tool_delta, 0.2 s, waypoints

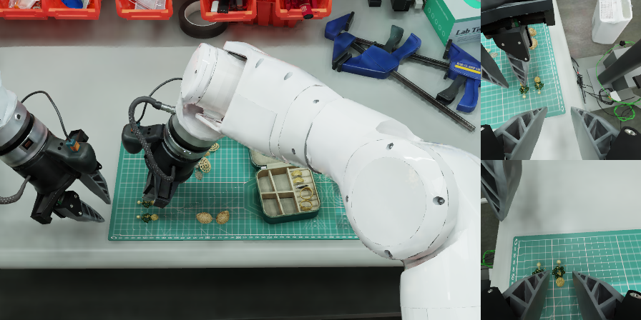R -142 810 507, -46 89 1, 7 3 100, 25. L -210 767 447, 46 88 -10, -22 0 -98, 26. Camera 850, 0 82 57, 100 0 0

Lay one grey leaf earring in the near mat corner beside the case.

R497503491493497515499 L500500500500500500499
